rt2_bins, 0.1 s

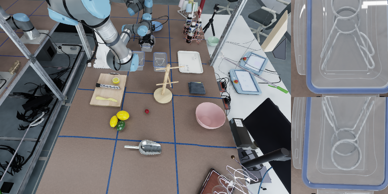R 352 110 70, 0 5 -100, 100 -2 0, 87. L 355 340 72, -1 -5 -100, -100 3 0, 87. Camera 396 -1134 1002, -2 57 -82, 100 5 1

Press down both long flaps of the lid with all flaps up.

0 128 128 132 128 128 128 0 128 128 132 128 128 128 0
